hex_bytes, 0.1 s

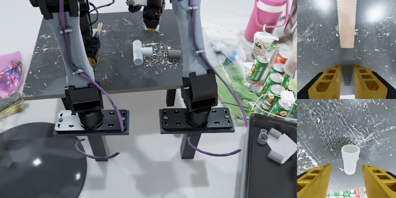R 27 554 846, 1 100 -1, 22 1 97, 56. L -204 574 643, 0 100 -1, 100 0 -5, 20. Camera 586, 1 77 64, 100 -1 0

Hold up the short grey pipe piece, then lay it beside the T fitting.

8007FB82580080080068F800800800800800800FFF
